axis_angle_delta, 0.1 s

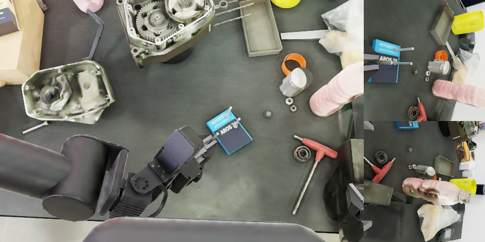R 256 -322 143, 78 24 -58, 28 -96 -3, 107. L 311 -28 76, 58 -59 -56, -72 -70 0, 8. Camera 148 14 778, 29 2 -96, 5 -100 0

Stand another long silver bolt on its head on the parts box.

left position: 0.2 -1.7 -1.0; rotation: -0.68 -0.64 -0.35 10.3; gripper: 0.0
